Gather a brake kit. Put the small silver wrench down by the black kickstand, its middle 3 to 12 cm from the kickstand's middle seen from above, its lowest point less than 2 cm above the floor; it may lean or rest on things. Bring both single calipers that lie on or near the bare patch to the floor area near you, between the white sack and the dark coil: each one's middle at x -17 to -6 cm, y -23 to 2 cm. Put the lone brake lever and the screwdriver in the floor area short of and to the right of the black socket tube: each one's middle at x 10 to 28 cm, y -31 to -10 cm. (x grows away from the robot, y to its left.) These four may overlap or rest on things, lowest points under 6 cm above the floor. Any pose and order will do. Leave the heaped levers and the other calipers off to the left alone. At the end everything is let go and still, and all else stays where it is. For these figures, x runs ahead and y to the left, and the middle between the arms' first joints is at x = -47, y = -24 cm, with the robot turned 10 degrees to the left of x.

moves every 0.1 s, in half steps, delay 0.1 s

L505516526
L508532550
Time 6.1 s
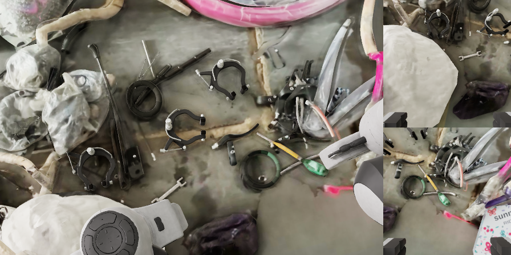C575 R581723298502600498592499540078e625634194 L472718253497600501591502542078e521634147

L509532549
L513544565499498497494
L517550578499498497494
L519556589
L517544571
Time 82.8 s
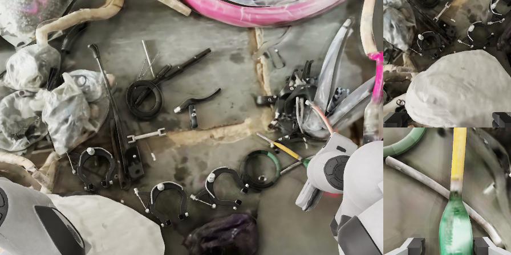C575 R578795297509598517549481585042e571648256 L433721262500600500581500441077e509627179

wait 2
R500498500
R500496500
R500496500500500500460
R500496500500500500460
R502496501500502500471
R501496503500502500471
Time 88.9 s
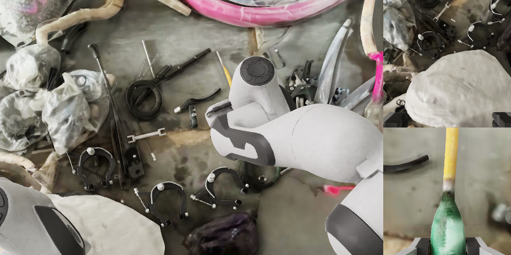C575 R531790334500600499593500537029e568655265 L433721262500600500581500441077e509627179

R502532507503506499490
R500530504
R500522504
R499512504
R499502504
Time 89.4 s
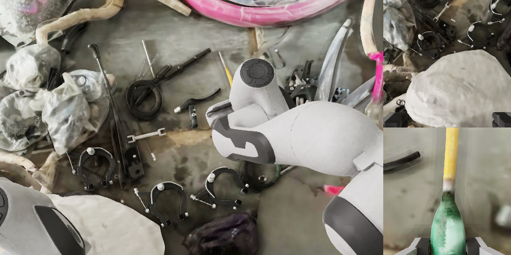C575 R531794335501600500594500535029e568657267 L433721262500600500581500441077e509627179

R499496502
R500494500
R501494498
R501496496
R503496497
R503496497
R503496497
R503496497
R503496497
R503496497
R503496497
R501496496
R503496497
R503496497
R503498497
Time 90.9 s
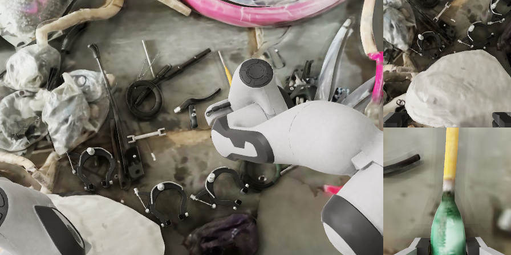C575 R531794335500600500594500534029e568658268 L433721262500600500581500441077e509627179

hold
hold
hold
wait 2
R499500502500500500519
R499500502500500500519
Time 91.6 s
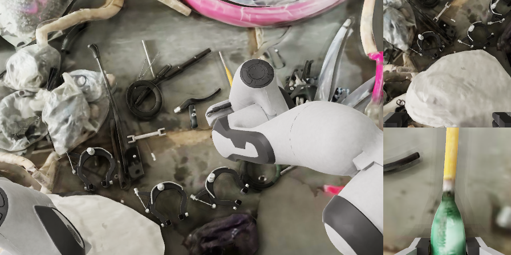C575 R531794335500600500594500534029e568657268 L433721262500600500581500441077e509627179

R499500502500500500519
hold
hold
hold
hold
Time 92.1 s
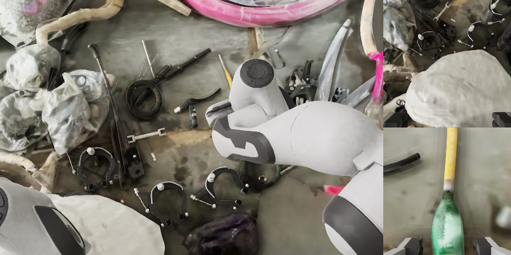C575 R531794335500600500594500534046e568657267 L433721262500600500581500441077e509627179

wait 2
R500470500
R500438500
R508394497500500500519
R517360490498500499519
R538344481498502499523
R556340473496502499511
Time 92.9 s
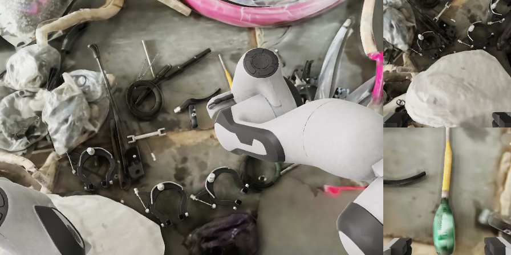C575 R532781338500600501593500536068e573651263 L433721262500600500581500441077e509627179

R567358466496504499508
R569378463
R554410466
R538434468
R520464471
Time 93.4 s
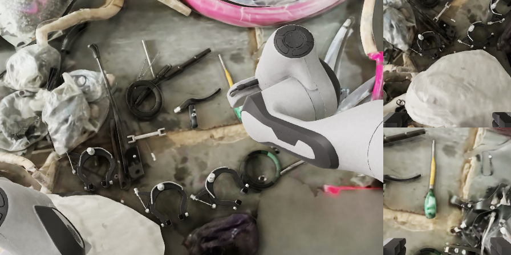C575 R543757336500600501593500536078e587637252 L433721262500600500581500441077e509627179

R507484477
R499496480
R497500486
R498500488
R497500490
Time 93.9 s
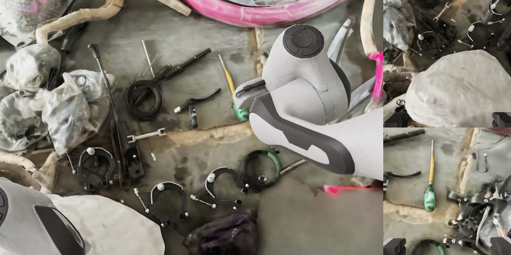C575 R545754334500600501593500535078e591635249 L433721262500600500581500441077e509627179

R498498493
R500498496
hold
hold
hold
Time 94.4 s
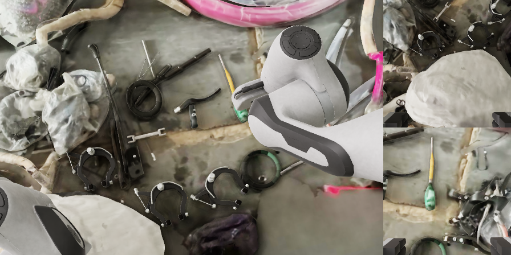C575 R544754333501600500594499534078e590635249 L433721262500600500581500441077e509627179

hold
hold
hold
hold
hold
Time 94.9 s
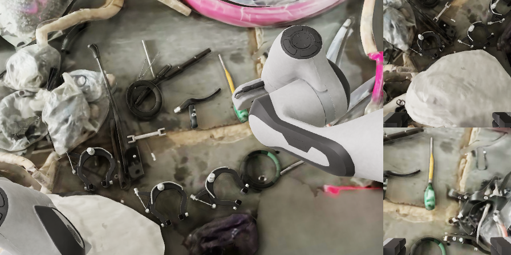C575 R545754333501600500594499534078e591635249 L433721262500600500581500441077e509627179

hold
hold
hold
hold
hold
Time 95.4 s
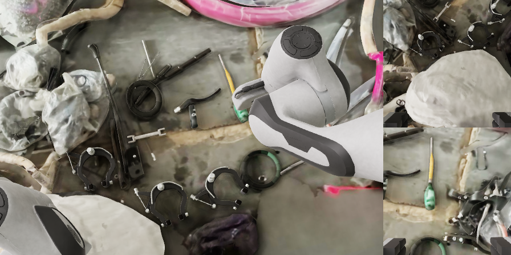C575 R545754333501600500594499534078e591635249 L433721262500600500581500441077e509627179

hold
hold
hold
hold
hold
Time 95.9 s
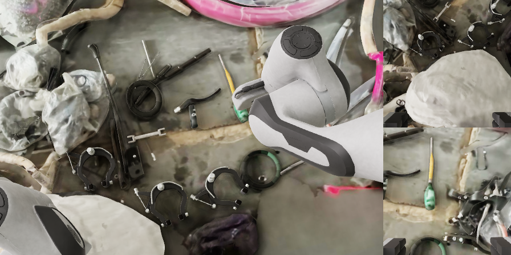C575 R545754333501600500594499534078e591635249 L433721262500600500581500441077e509627179

done
